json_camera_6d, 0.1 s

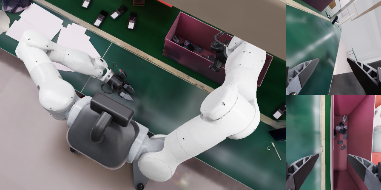R 355 -171 890, -6 0 100, 47 -88 2, 79. L -59 6 1043, 77 61 19, -9 40 -91, 80. Camera 1126, 0 -18 -98
{"right": {"position": [0.355, -0.171, 0.890], "rotation": [-0.879, -0.474, -0.052, 0.474, -0.880, 0.023], "gripper": 0.079}, "left": {"position": [-0.059, 0.006, 1.043], "rotation": [0.634, -0.682, -0.364, -0.094, 0.399, -0.912], "gripper": 0.080}}

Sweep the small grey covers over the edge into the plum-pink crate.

{"done": true}
